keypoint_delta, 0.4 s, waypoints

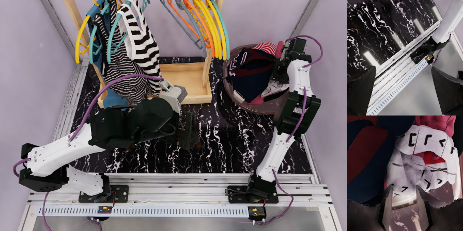R 473 823 675, 12 86 50, 97 1 -25, 37. L 29 600 293, 70 56 46, 71 -42 -56, 88. Camera 950, -1 86 51, 100 1 0

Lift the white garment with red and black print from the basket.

R501500500536499491464498510 L500500500
